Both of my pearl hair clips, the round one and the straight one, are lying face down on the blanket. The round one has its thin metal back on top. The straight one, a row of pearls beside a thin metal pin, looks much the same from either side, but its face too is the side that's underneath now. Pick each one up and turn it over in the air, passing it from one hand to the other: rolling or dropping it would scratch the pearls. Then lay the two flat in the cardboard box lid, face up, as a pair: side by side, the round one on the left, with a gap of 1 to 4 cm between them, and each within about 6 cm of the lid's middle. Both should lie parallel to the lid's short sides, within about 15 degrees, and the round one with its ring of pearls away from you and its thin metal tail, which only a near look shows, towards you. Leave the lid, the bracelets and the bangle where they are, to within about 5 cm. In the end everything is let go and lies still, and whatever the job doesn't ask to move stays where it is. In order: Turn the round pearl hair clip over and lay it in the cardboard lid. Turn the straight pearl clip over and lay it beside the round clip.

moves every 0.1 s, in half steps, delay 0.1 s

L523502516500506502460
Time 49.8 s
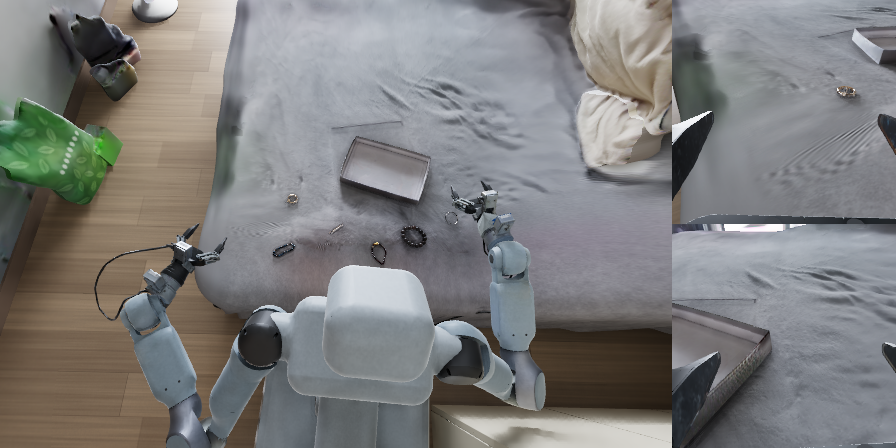C569 R612747386485533593599499516102e630756226 L413747339544522587589504454102e422740197

L547506532503514504460
L562506541503520506468
L563508543503522508488
L544504531503514506500
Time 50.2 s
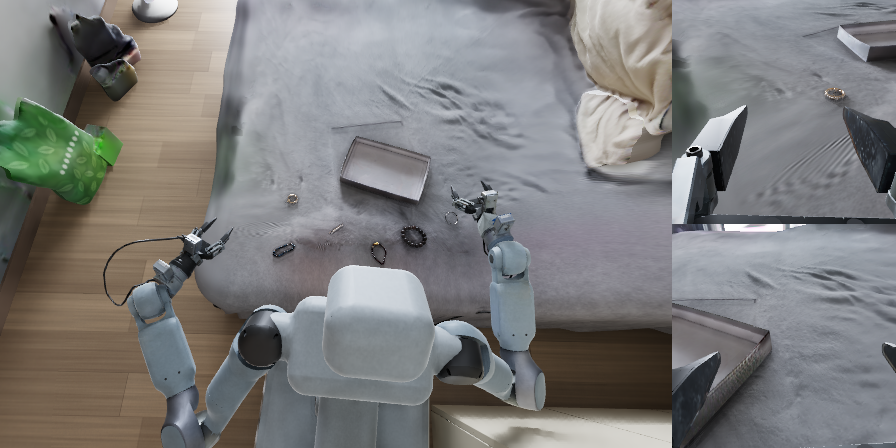C569 R612747386485533593599499516102e630756226 L423748346553523581582509444061e416740203

L542508529503514504500
L552510537501516508500
L542506529501512506500
L544508529501512506500
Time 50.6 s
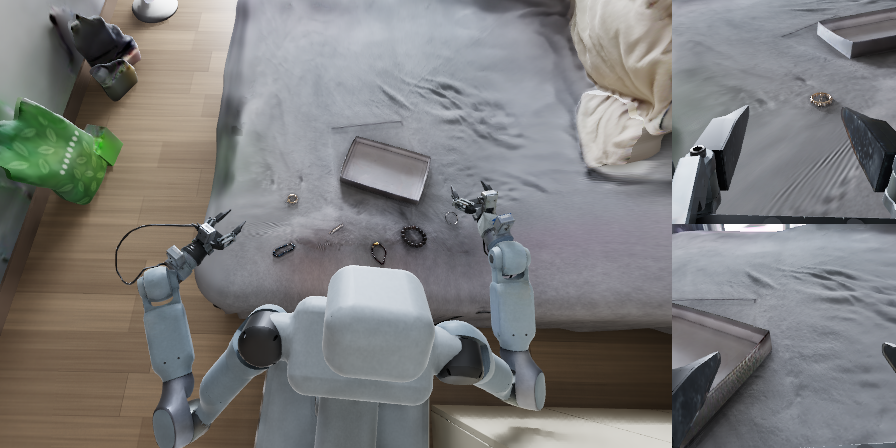C569 R612747386485533593599499516102e630756226 L430750351559524577577512437061e410741209

L552514537499514508500
L542508529499510506500
L542510527499508506500
L551516535498510509500
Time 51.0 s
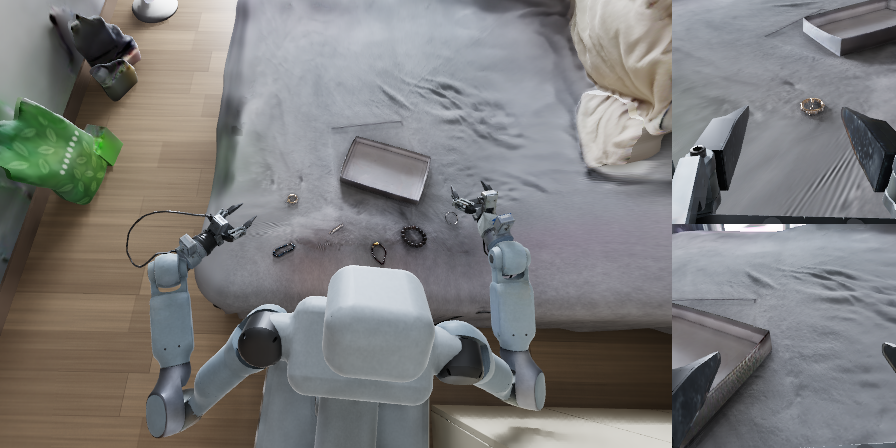C569 R612747386485533593599499516102e630756226 L438753358563528573572516432061e404740216

L545510526497510507500
L541512525497508507500
L547518534496508511500
L553520535494510513500
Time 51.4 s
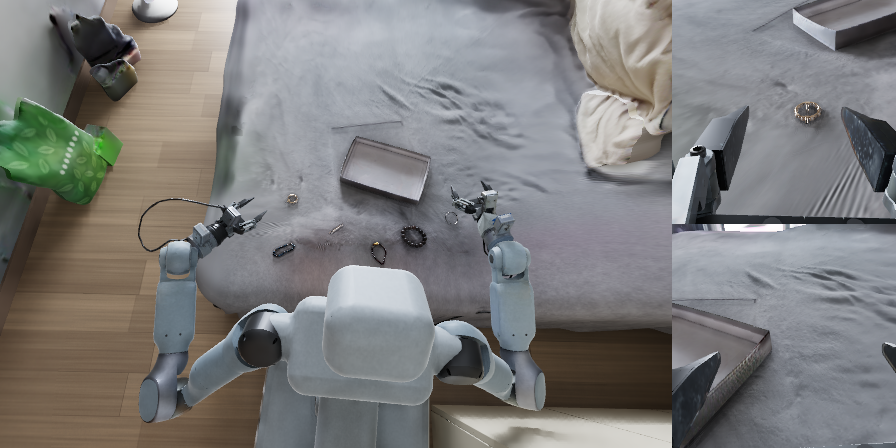C569 R612747386485533593599499516102e630756226 L447756364565534568566519428061e398738224

L550518529492508514500
L541520525492504512500
L539518523490504512500
L532518521488502514500
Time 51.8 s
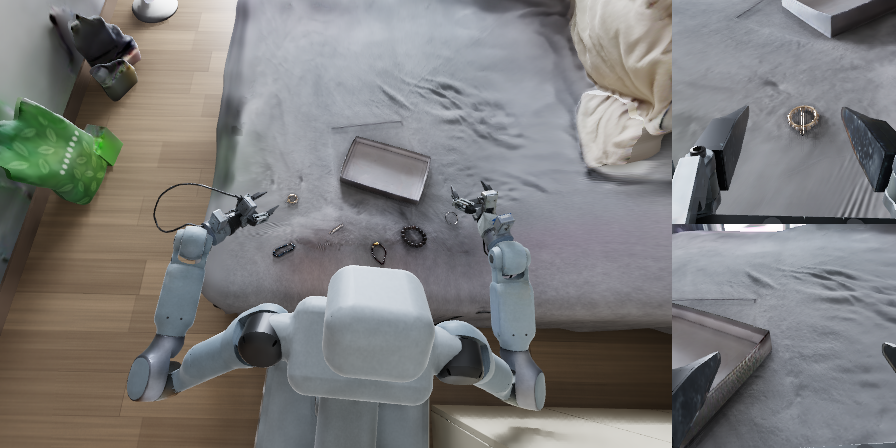C569 R612747386485533593599499516102e630756226 L455760370563544564562519424061e391733235

L530514519488502514500
L527516513486500513500
L523516512486498513500e467442553
L522514510484496513500e466428557
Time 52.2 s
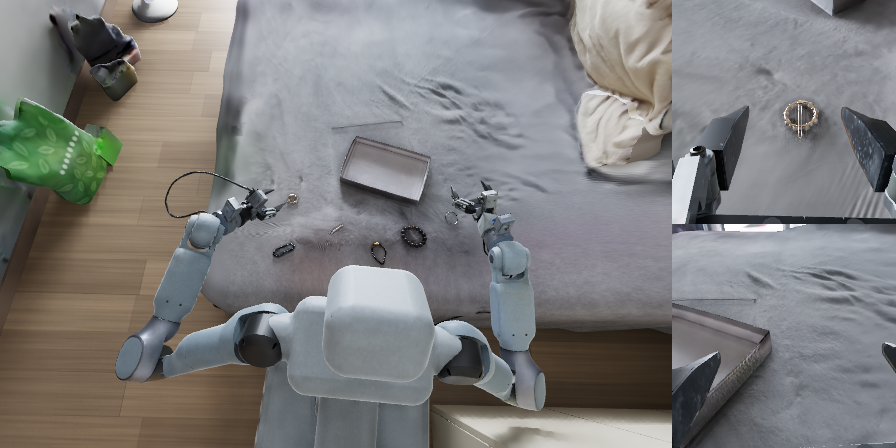C569 R612747386485533593599499516102e630756226 L459763374558555560562518423061e385725246

L517518505480494514500
L515518503480494514500
L513514506480492514500e479402573
L511514506476490515500e485372584
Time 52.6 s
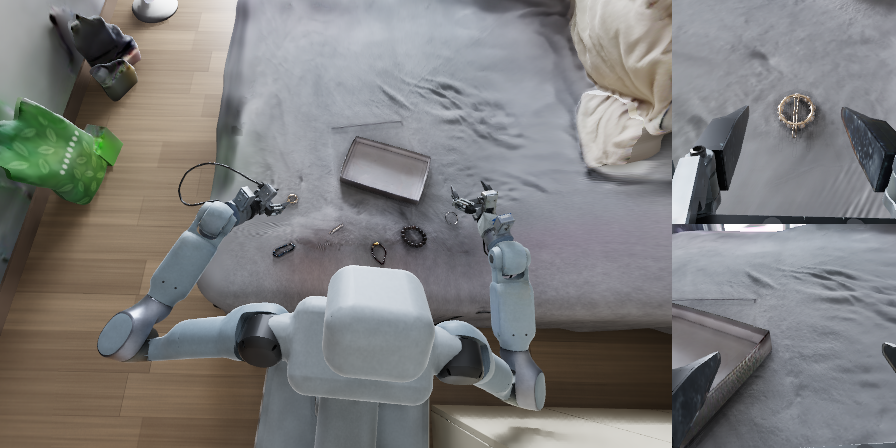C569 R612747386485533593599499516102e630756226 L462766375549568554565512425061e381709259

L507520503475490517500
L499514504486494511500
L497512505487494508500
L500514502483490507500
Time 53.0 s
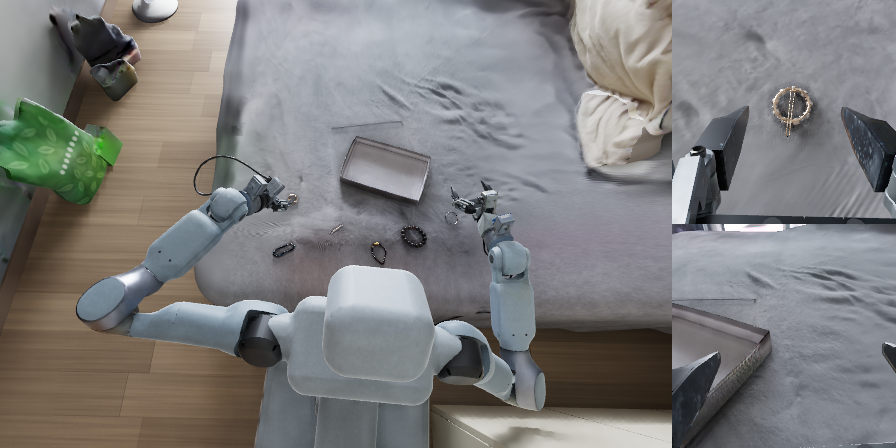C569 R612747386485533593599499516102e630756226 L464768376541579546569506428061e381687274

L499512504483492509500
L500514502479490510500e541398568
L499516504477488510500e554390573
L493512505479488510500
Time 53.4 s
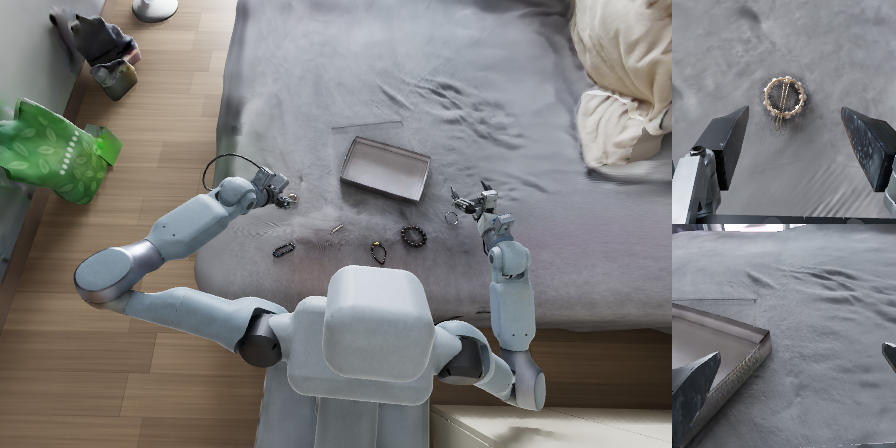C569 R612747386485533593599499516102e630756226 L465770376533587537574500433061e386671285

L491508506489492506500
L494504503e512482510
Le507488503
hold
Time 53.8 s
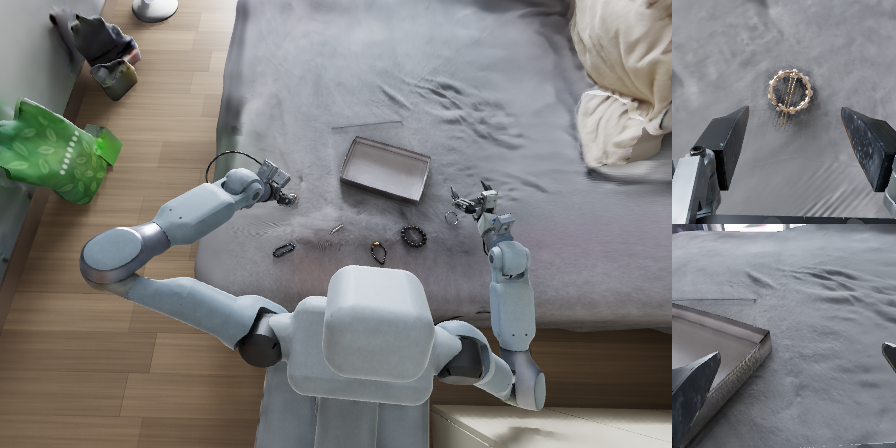C569 R612747386485533593599499516102e630756226 L464772376530589534576499435061e391663291

hold
hold
L505506503504500497493
L505512507505498495493
L503522504505496495494e511482506
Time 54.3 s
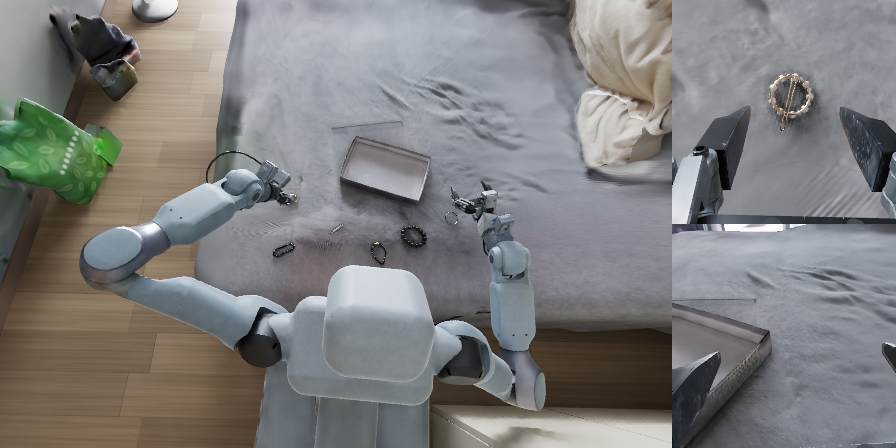C569 R612747386485533593599499516102e630756226 L465772378531588536576499436056e392663291

L502524502507494495500e516474509
L498522500505494495500
L500522500505496495500
L503520504507494493500
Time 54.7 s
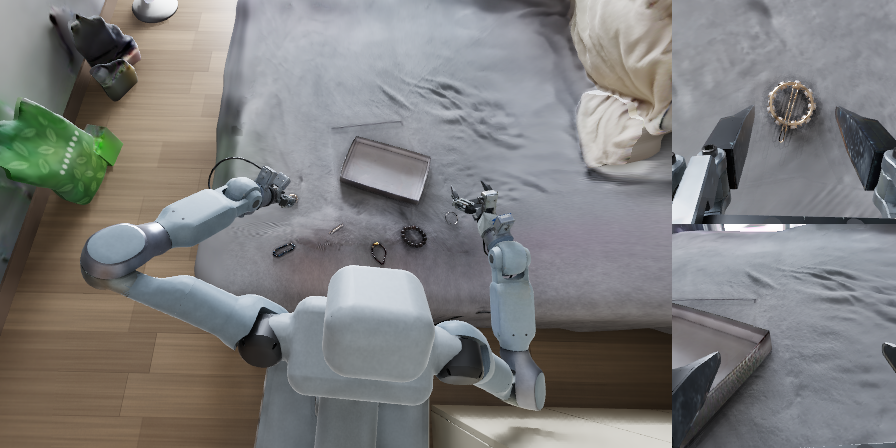C569 R612747386485533593599499516102e630756226 L466775379533584542579499438054e392662292

L504522501507494493500e496508503
L502524502507494493500e498508502
L502524500507496495500
L499518496
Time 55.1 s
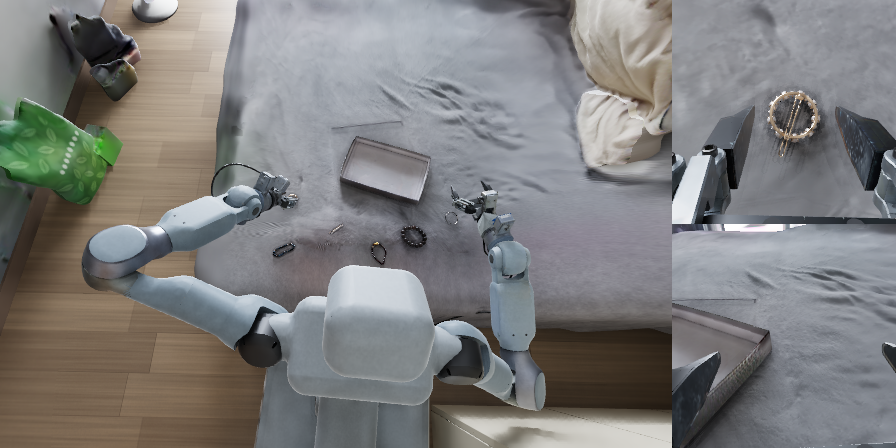C569 R612747386485533593599499516102e630756226 L467779381536580548581499441054e391664292

L501514496502498498500
L500512502505496495500
L502516502505496495500
L502516498503496495500
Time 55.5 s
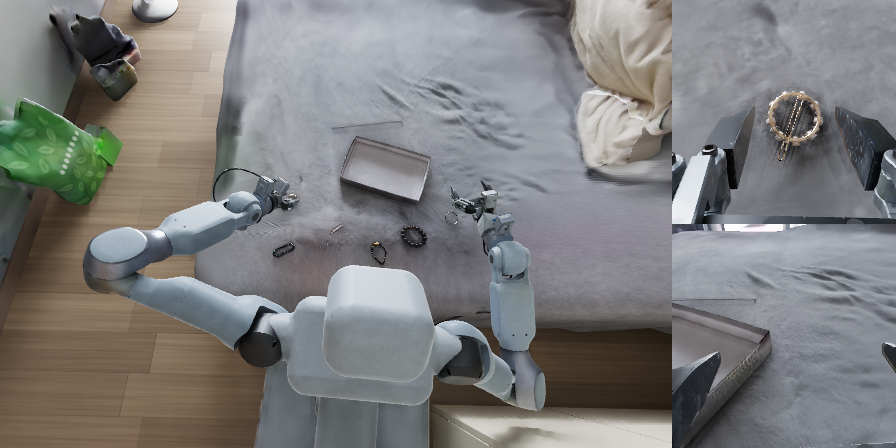C569 R612747386485533593599499516102e630756226 L467781381537577552582498443054e390667291

L502516498505496495500
L500514500505496495500
L499512496
L500506498
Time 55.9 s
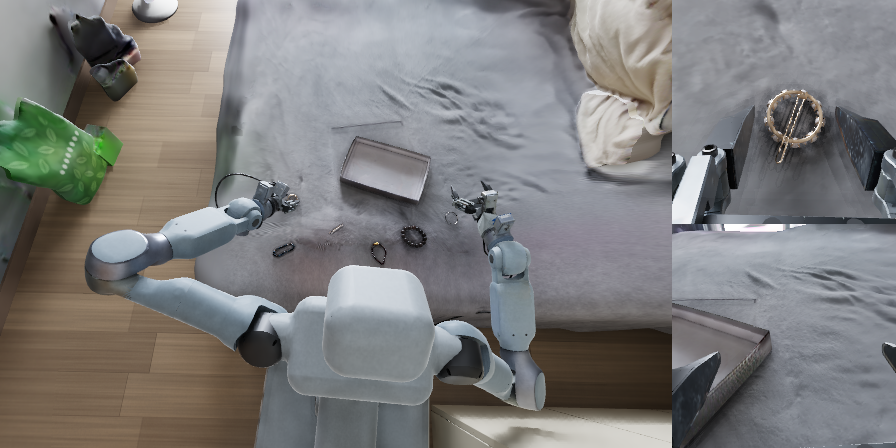C569 R612747386485533593599499516102e630756226 L468783381538574555583497445054e389669291

L500504498
L498504498
L498504498
L498504498
L498504498
L498504498
L498504498
L498502498
L497502496
L497502496
L498502498
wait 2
L500502498491500508500
L498504498484500515500
L498502498483502519500
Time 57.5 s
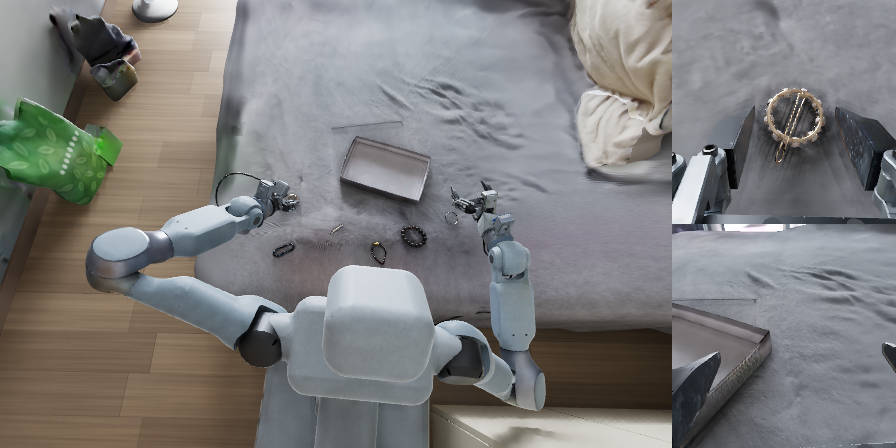C569 R612747386485533593599499516102e630756226 L468783381535579551584498445053e391667294

L498502500483502519500
L500502500492502512500
hold
hold
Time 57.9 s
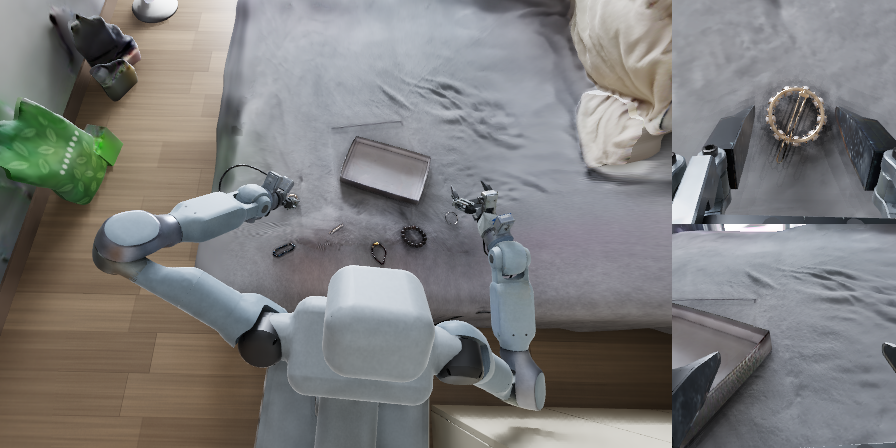C569 R612747386485533593599499516102e630756226 L467783381528585545583502444053e396661300

hold
R487498494500498502460 L500504500500500500479
R473494487501494506460 L500504500500500500479
R462492483501490508462e521470480 L500504498498500500485
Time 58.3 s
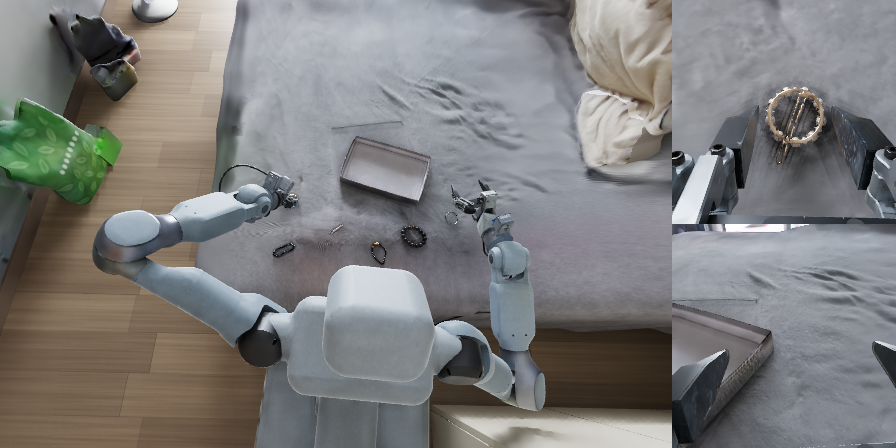C569 R609747385483532593598501518073e631754225 L468783381529585545583501444037e397661300

R465492484502490510482e533456478 L498504498
R467498484499490508493 L498504498
R467498484499490508500 L498504498
R465492484502488510500e522466486 L502490498500500502506
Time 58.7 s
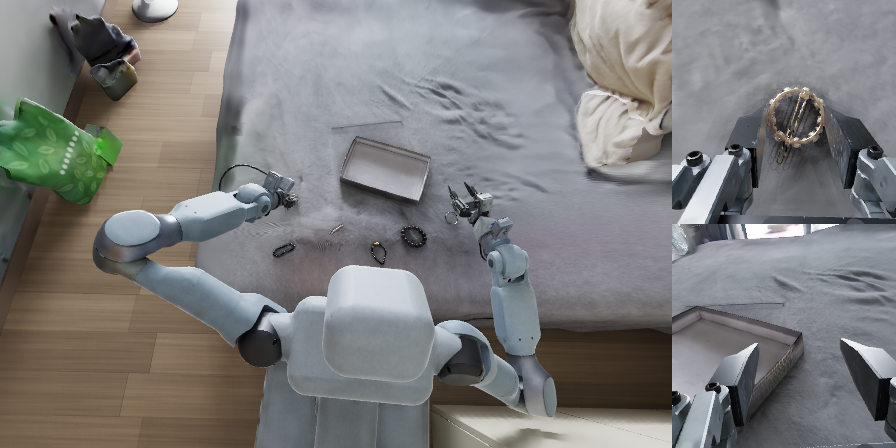C569 R602746382474530592597507525055e634749222 L468783381529585544583501444036e396661299

R465492484502490510500e528458485 L504476497
R469500483499490506500 L526454495502500487500
R467496484499490508500 L547434502503498473500
R480496491501494506500 L535450504502498479500
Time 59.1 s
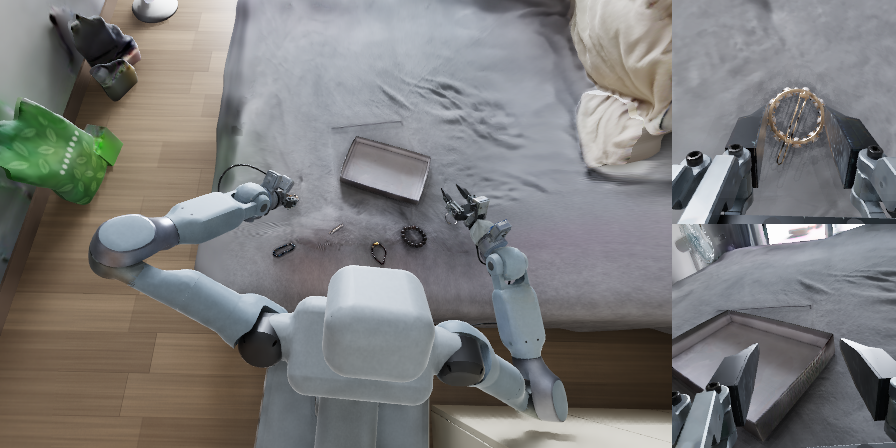C569 R595744379465527590594514532055e637744220 L471777379534583543584494445036e395661296

R482494493501494506500e518472497 L539454503503500485500
R478496492499492506500e522468496 L555448498503500481500
R478502490499492504500 L564440496504502477500
R478500490501494506500 L566442496504502477500
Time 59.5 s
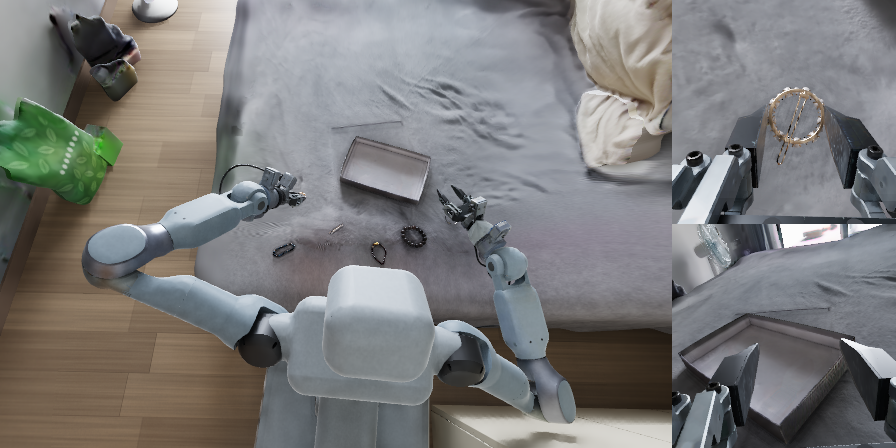C569 R590742378460525588591517537055e639742220 L479769377544579543582484446036e392662292

R476500490499494508500 L569444498502500477500e502494498
R474498491499492508500e510486498 L569446498502500479500e504494501
R474496491501492506500e512482500 L568450496502502479500
R476500490499492506500 L572450493502502477500
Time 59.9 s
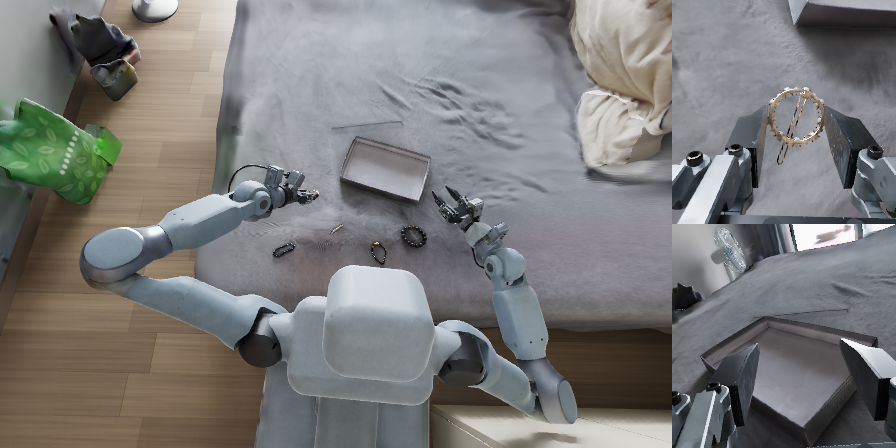C569 R586741376455522586589521541055e639741219 L492761375555572542579471446036e392663291

R474500491499492508500 L570454493500502480500
R476496492501492506500 L570456493500502480500
R476496492501492506500 L572456493500502478500
R477496494501494506500 L572458491498504478500
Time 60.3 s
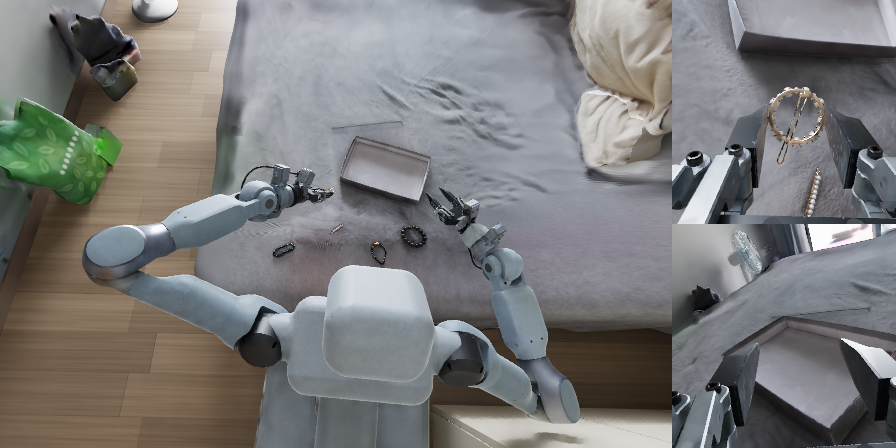C569 R580741374449520584585525546055e640740220 L504753373565564541574459447036e393663294

R474494493499492508500 L572458493498504478500
R470492491500490510500 L572458495498502476500
R479496494501494506500 L552468497499502482500
R477496494501494508500 L552470495496504478500e504516520
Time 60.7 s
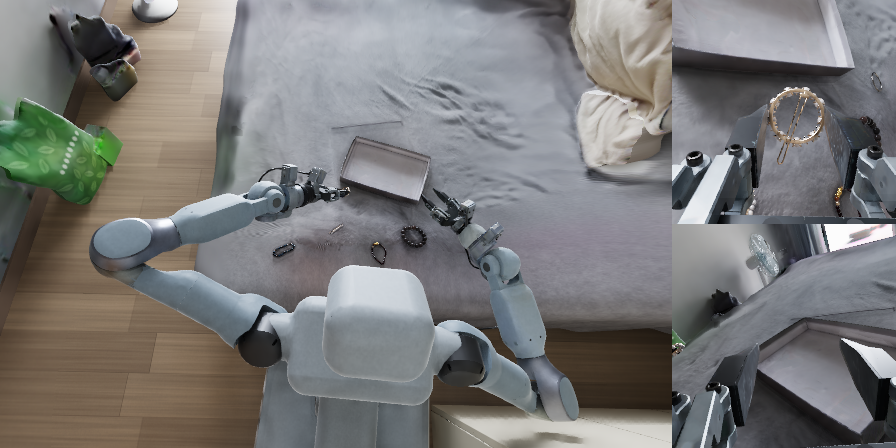C569 R575740372444517581581530550055e640741221 L517747371574555537566447447036e395664298

R468494492502490510500 L562464495493502473500e507520525
R462492493502488510500 L561464499492502469500
R464494494500490510500 L558468497492504469500
R464492492500490512500 L549474501491502471500
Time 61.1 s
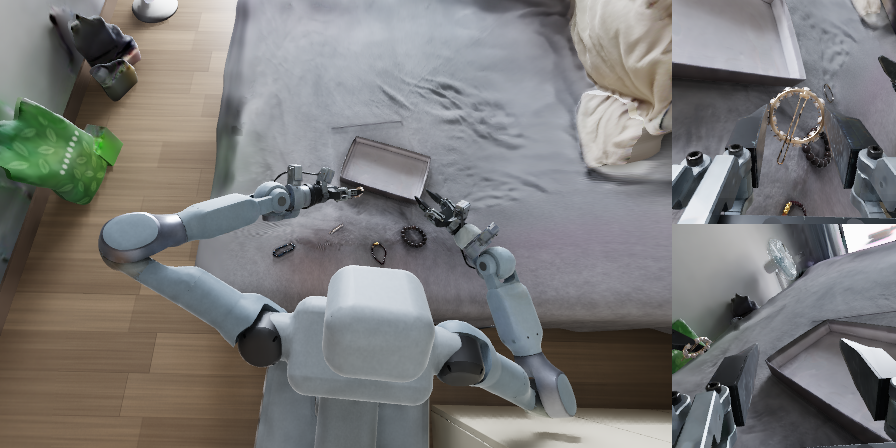C569 R568738370437512577575534556055e640742222 L528741369585541532552431450036e396667303

R464492492502490512500 L545474500489502472500
R465494496502490510500 L541476501488502470500
R465494498500488510500 L537480501488502470500
R469492499500488510500 L531484502487502472500
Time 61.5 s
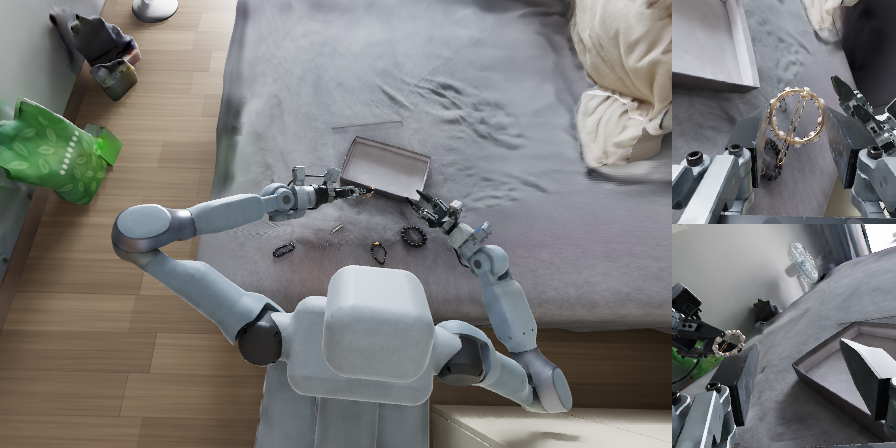C569 R560736369430507571567539562055e639745226 L536737368593525527535416458036e399672309

R474494501502490510500 L529482505485502472500
R476496500502490512500 L527482505484502470500e507548525
R478496502500490512500 L525486504484502470500e504554524
R480496504500490510500 L519486505482500471500
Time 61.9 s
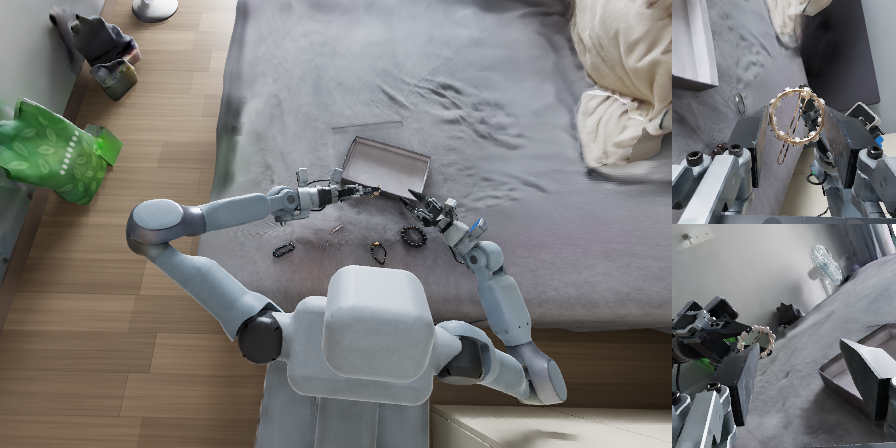C569 R555735368425500566559544568055e639747230 L540735367597509523516406468036e401679315

R482496503502488510500 L519486505480500471500
R482498503502490510500 L521486504480500471500
R483498507500490510500 L521488504481500473500e509558519
R489496504499494508500 L515492503489500484500e499550504
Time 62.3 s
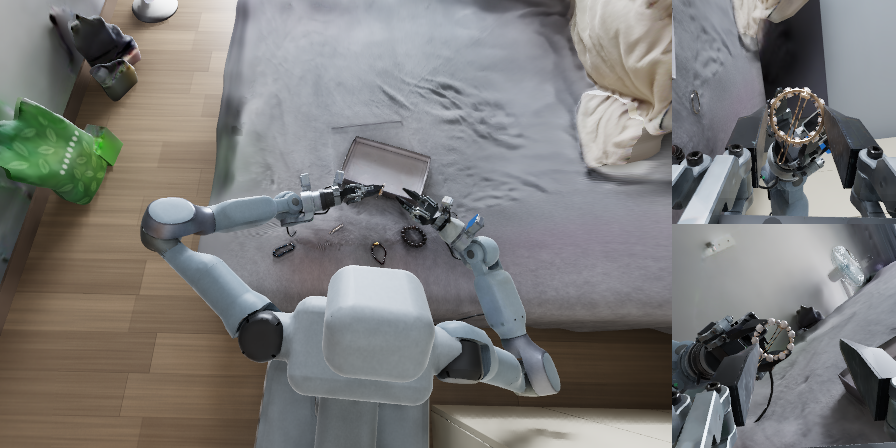C569 R551734368420495560552546572055e638750234 L543733368597495522499402482036e403687319

R493498505501496506500 L511488506491498483500
R491498504501494506500 L512482508489498482500
R489498506501492506500 L515488503487500482500
R489498506499492508500 L515488503486498480500e510540508
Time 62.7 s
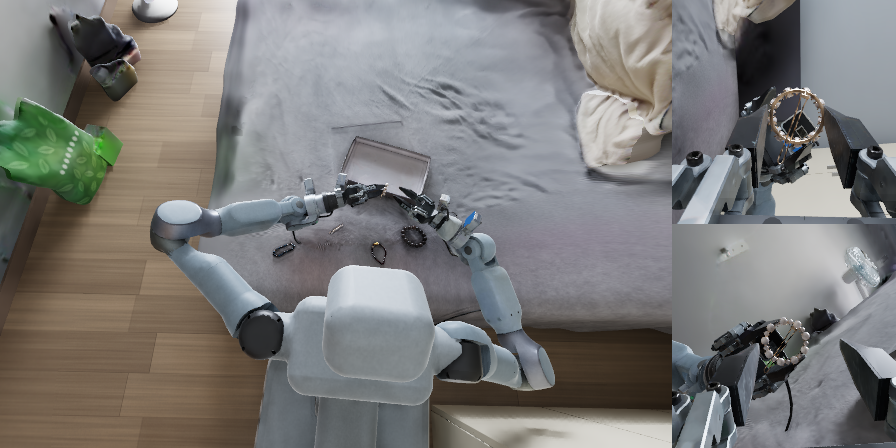C569 R549733369418491557546548574055e636752237 L545732368596485523487401492036e404695320

R489498506499494508500 L515490505484498479500e510544508
R491500506501494506500 L513490504484498481500
R495500505 L509490504494498489500
R499502504 L505490503
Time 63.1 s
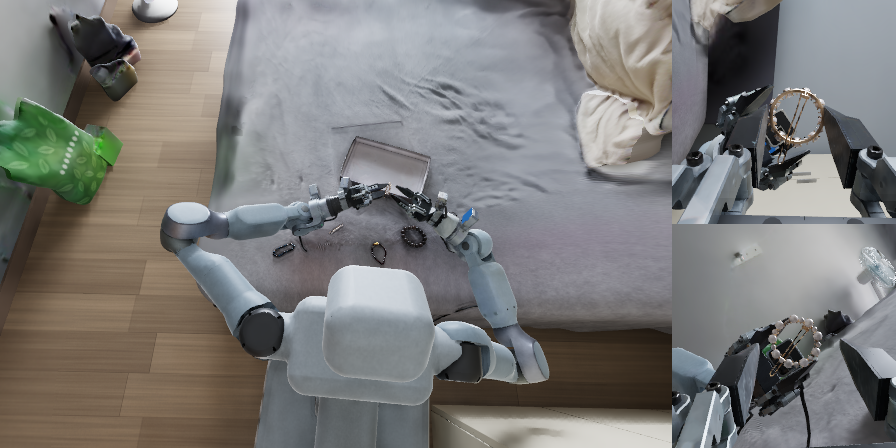C569 R547732370416487553541550577055e635755241 L547732368593476526474403503036e406701322

L503490506
L503490506
L503490504
L501492504
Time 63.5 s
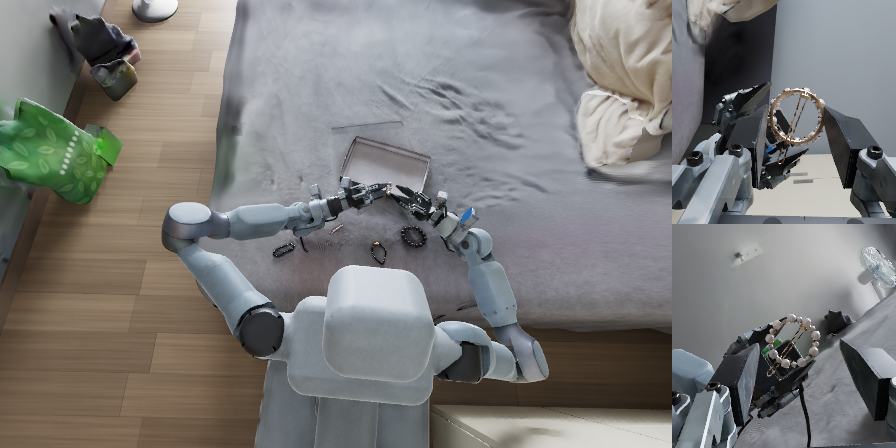C569 R547732370416487553541550577055e635755241 L547731369593475526474404503036e406702323

L500496502
hold
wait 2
R494498503500500500493
R489496506500502500493
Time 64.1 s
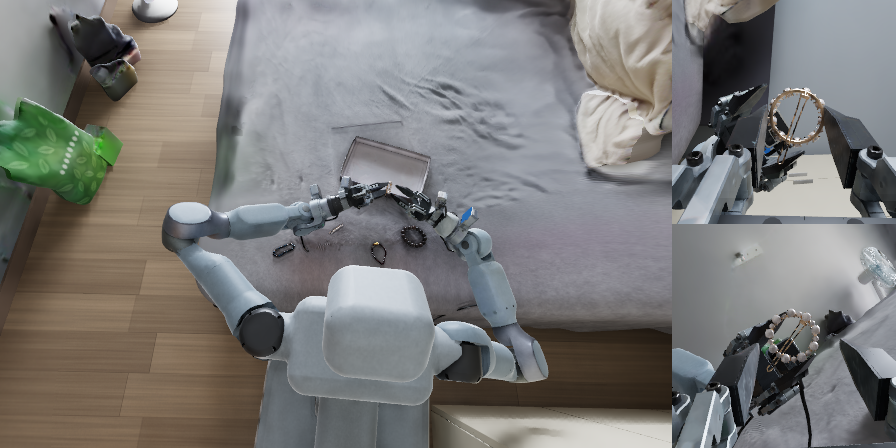C569 R546732370416487552540550577053e634755241 L547730369593475526473404502036e407702323

R487494506502504498495
R486492503
R490492502
R491494504502502498500
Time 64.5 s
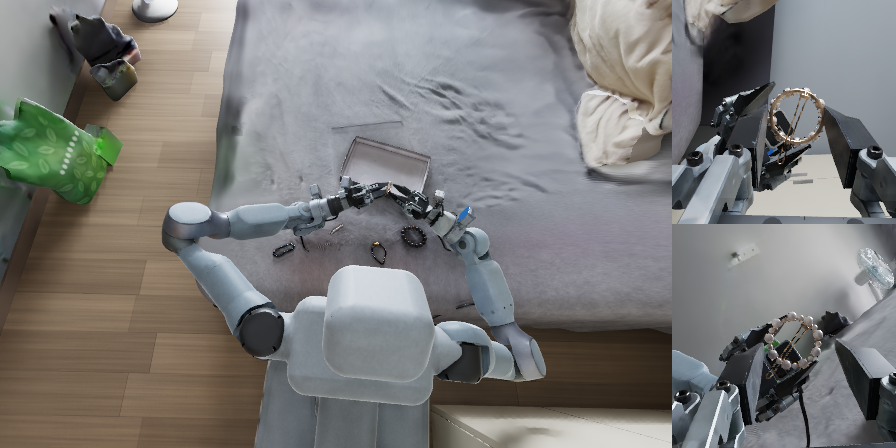C569 R544732371417488554542549576049e634756242 L547730369593475526473404502036e407702323

R489494504
R490492500
R494496499
hold
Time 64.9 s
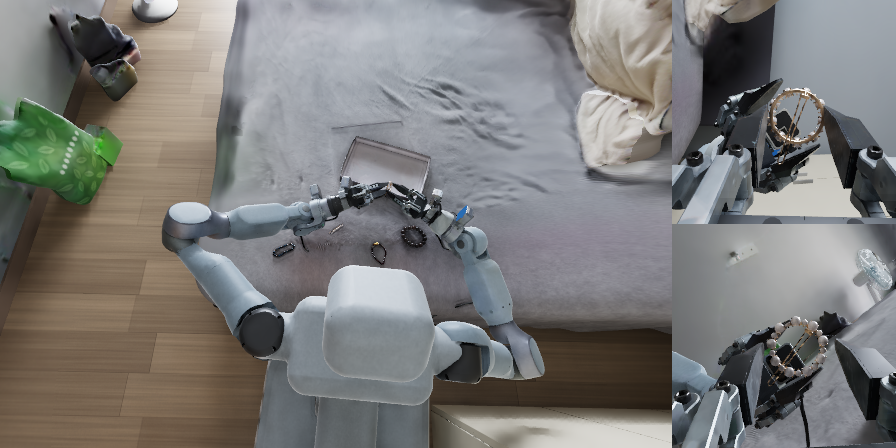C569 R543731372417488555543548576049e633756243 L547730369593475526473404502036e407702323

hold
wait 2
R498498500502502500484
R498498500502502500484
R500498500500500500489
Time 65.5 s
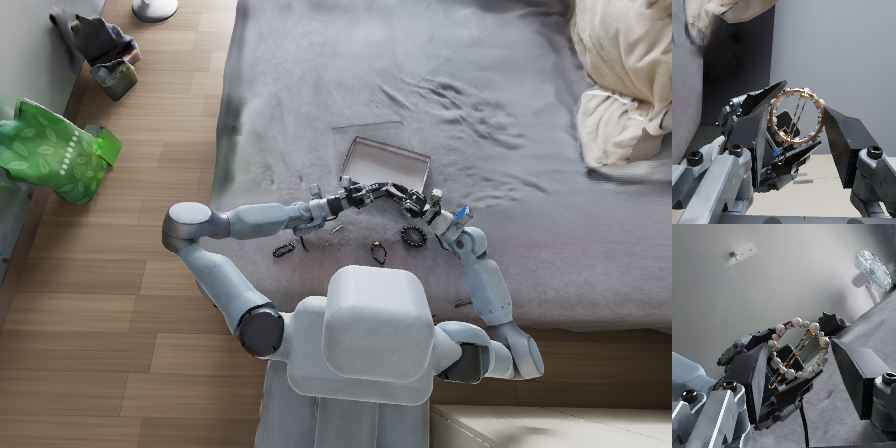C569 R543731372417488555544548576038e633757243 L547730369593475526473404502036e407702323

R500500498500500500495
R500500500500500500495
R500500500500500500495
R500500500500500500505 L500500500498500500525
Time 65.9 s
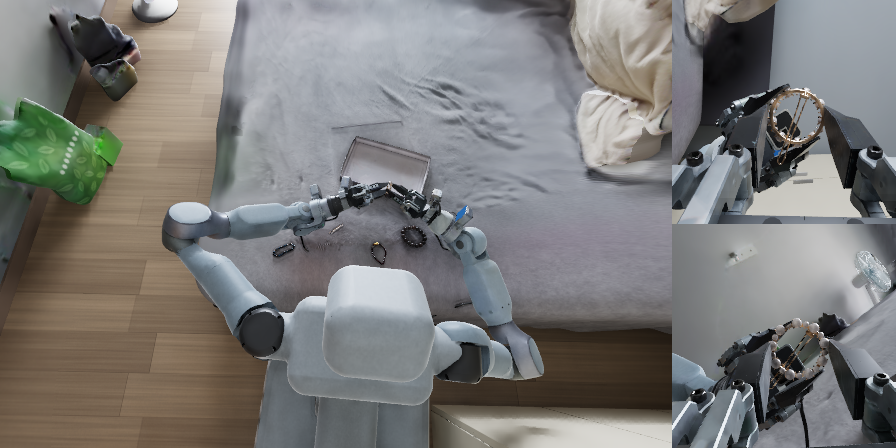C569 R543731372417488555544548576038e633757243 L547730369593475526473404502036e406702323

L500498500498500500525
R511504502 L486502501500500500518
R523510504 L474506503500500500505
R526524530494504491500 L451518499507504515500
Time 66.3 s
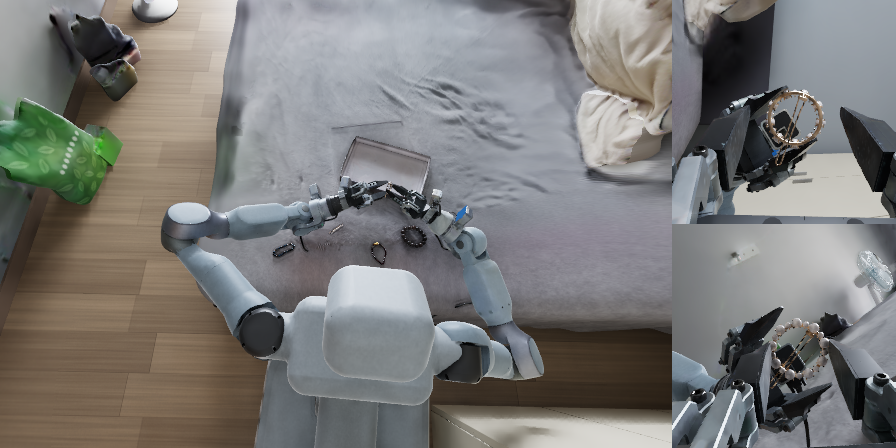C569 R544731372417488554543548577038e634756244 L545730369593475526473404502060e404700320

R522534553489506482500 L437526489515510528500
R513530561488508478500 L430522486520510531500
R508528564490508477500 L436524481520510531500
R501528563490506477500 L436524475518510531500
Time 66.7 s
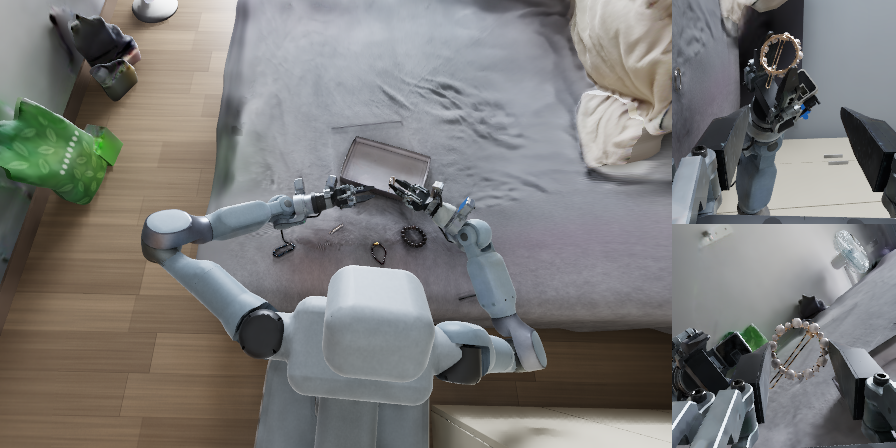C569 R546739382419505558553547570038e636754251 L533736365598493516494401490060e396695311

R502526565488506478500e522470563 L438524473518510531500
R497526564488506478500e522464565 L442524470518510529500
R499530561487506476500 L443526468518510529500
R497530560488506478500 L445528467520510531500
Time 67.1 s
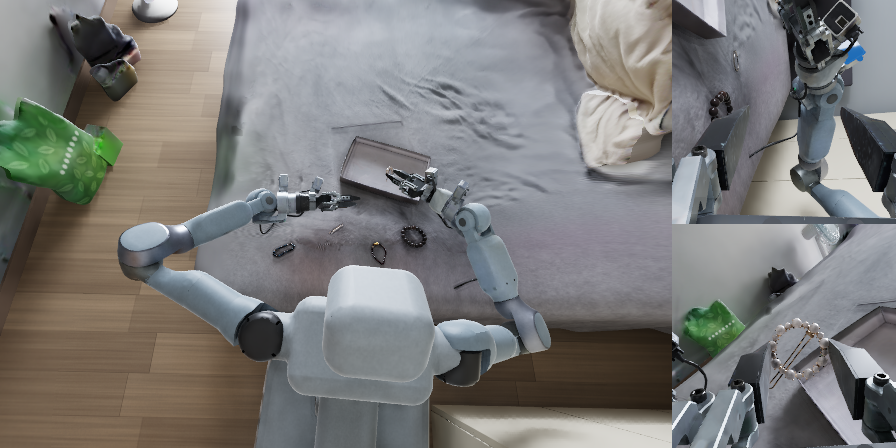C569 R546746395424524560564544563038e638749264 L521743358599514509516404477060e389690300

R495526562490506479500e502472569 L447528467520510531500
R494526558490506479500e506464568 L456526469518512529500
R500530553487508476500 L460526473518512529500
R498526545488508478500 L467524477518512529500
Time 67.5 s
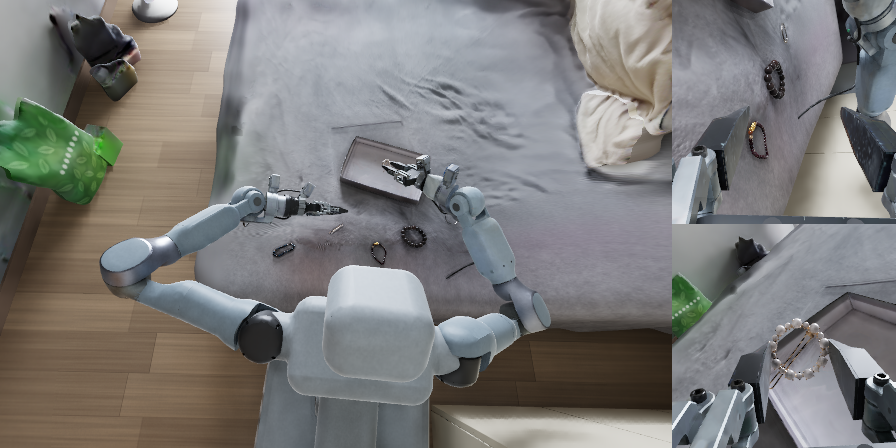C569 R545752405430538561572539558038e638745275 L512749353594533505532413463060e385689291

R493520540488506480500e516434564 L472524479520510531500e494482477
R496522535488506478500e526410562 L476522482520512531500e497476486
R504524534489506474500 L480522479518512531500
R503522528489506474500 L483522485518512531500
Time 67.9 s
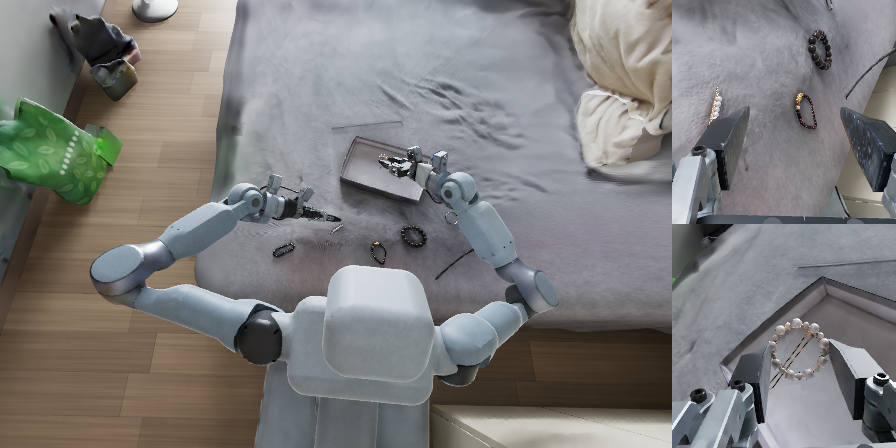C569 R544759412441555559581532550038e640731288 L506756349583555504549430448060e384685288

R503518526487506476500e505408558 L489518484520512529500
R500516522487506476500e500402557 L492516487520512529500
R504516522489506476500 L493518485518514531500e518444521
R503514518489506476500 L492520489518514533500e523436526
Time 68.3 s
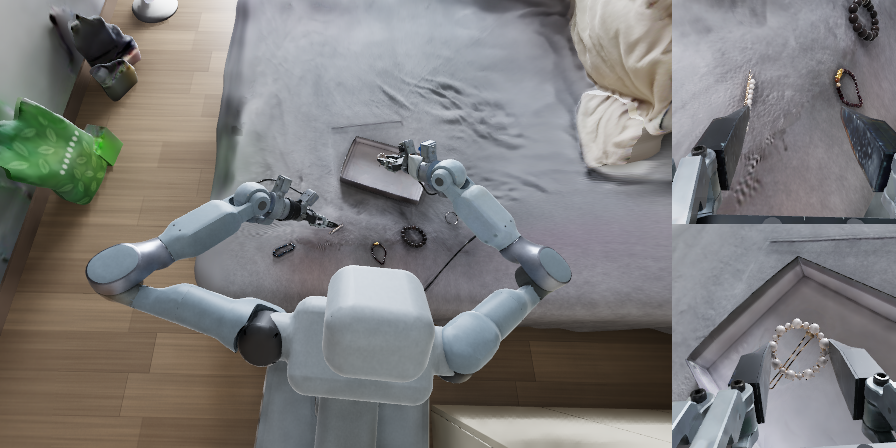C569 R544763416454569555587523544038e640715300 L503760347570572506557450435060e386679289

R505514515489506476500e479408551 L492520491518512533500
R505512515489506476500 L494520491518512531500
R507514517489506476500 L498518490518514529500
R506508513495504485500e475434531 L501510492511508518500e538430521
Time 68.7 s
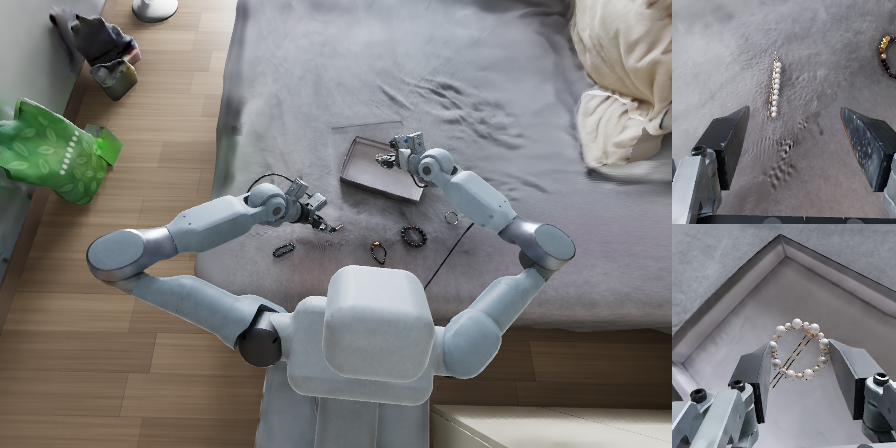C569 R544767417468580550591513539038e635700309 L501765346552585512560474424060e392668295

R508506511496504487500e476446523 L503508493509506515500e547418522
R512510508493504485500 L491514496510506521500
R502508510493504485500 L495514495512508522500
R506510509493506485500e460442528 L499514496512510522500e564430527
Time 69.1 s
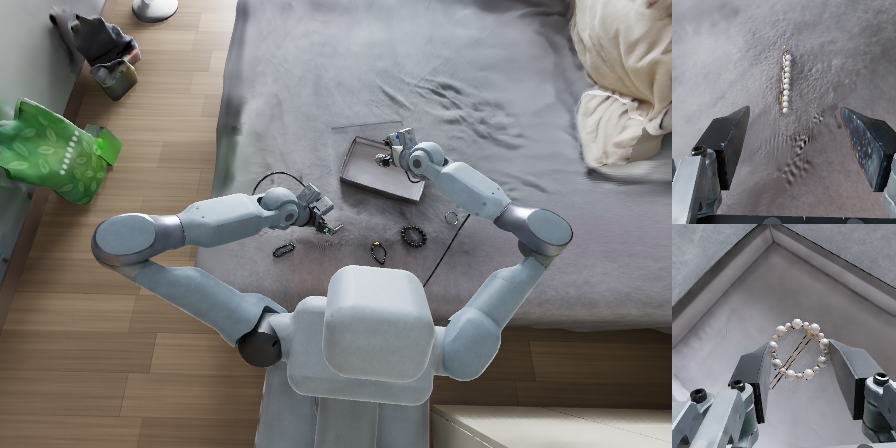C569 R545770418476585547593506536038e629689315 L501767346541590517559487420060e401655301

R507510507493504483500e454434529 L501512496512510522500e580418528
R510506508493504483500 L493514497512508522500
R510502508496504491500 L495508495506504511500
R508498509 L499504494e517484503
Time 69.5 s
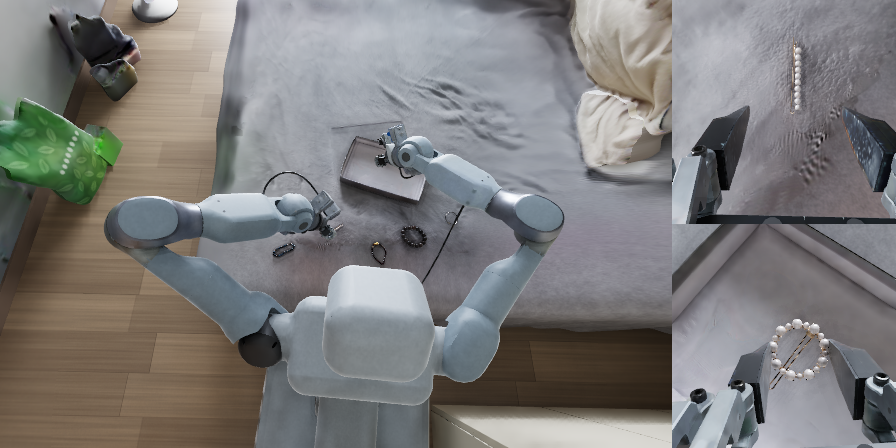C569 R545772418484589543594500534038e622682319 L501769346531593521555500417060e412645305

R507498505e496490501 Le512488500
R505498505e496490501 L498502498
R503496504
R501498504
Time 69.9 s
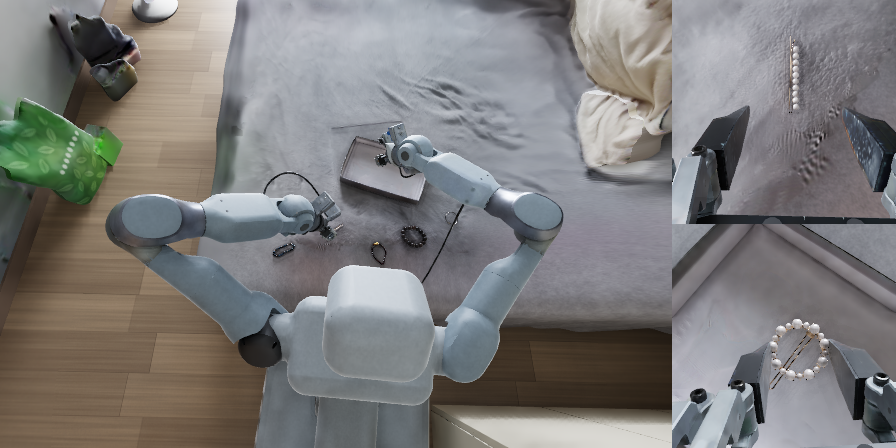C569 R546772419485589543594499534038e621680319 L501770346531593521555501417060e414643305

hold
hold
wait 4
R500510498 L500506502500500500460
R500522498 L503512504500500500460
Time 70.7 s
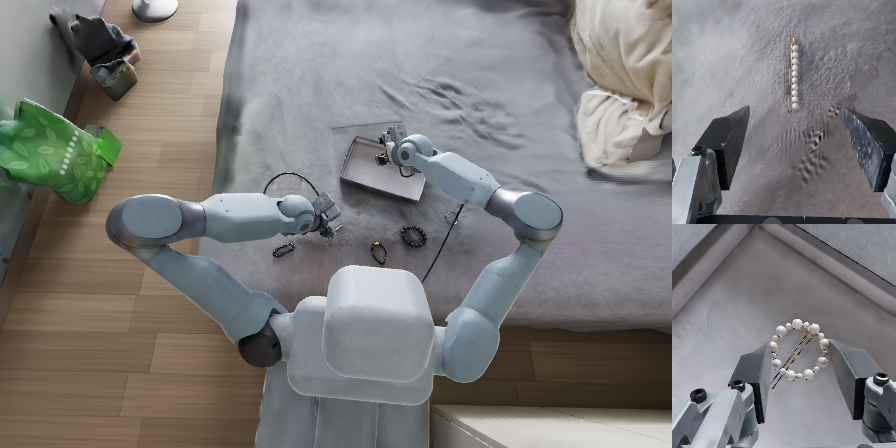C569 R546771419486589543594499533038e621679319 L502770346531593521555501417050e415642306

R499532496e489484504 L505518503498500502469e537478516
R499534492e483476505 L505518505498500502488e546474516
R506526497 L501516506
R504524497 L503516506
